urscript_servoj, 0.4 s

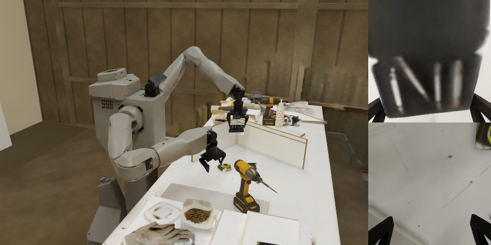R joints -81 -62 79 117 -4 -5 78, 504 -154 115, 8 29 -95, 63 72 28, 86. L joints -29 144 22 -104 58 29 61, 554 265 201, 1 0 -100, -100 -7 -1, 89. Torso joints -442. Base. Camera 828 -1655 920, -29 89 -34, 95 31 0
servoj([-1.4142, -1.0734, 1.3719, 2.0414, -0.0729, -0.0810, 1.3650]) # right
rq_move(13) # right
servoj([-0.5043, 2.5139, 0.3806, -1.8184, 1.0108, 0.5123, 1.0591]) # left
rq_move(4) # left
set_torso([-0.442])
set_base([0.000, 0.000, 0.0000])

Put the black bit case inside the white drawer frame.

rq_move(9) # right
servoj([-0.6107, 2.5202, 0.4132, -1.8429, 1.0297, 0.5515, 0.9464]) # left
rq_move(42) # left
